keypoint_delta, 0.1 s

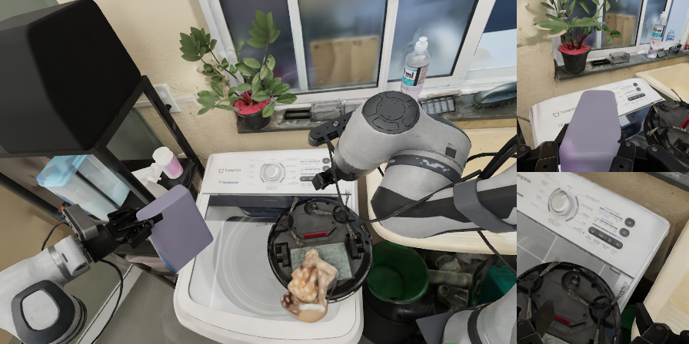R 68 590 424, -14 91 38, 94 0 35, 88. L -416 543 363, 63 35 69, 75 -6 -65, 50. Camera 998, -18 76 62, 97 23 0

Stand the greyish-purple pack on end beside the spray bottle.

L465497502466504531526499477
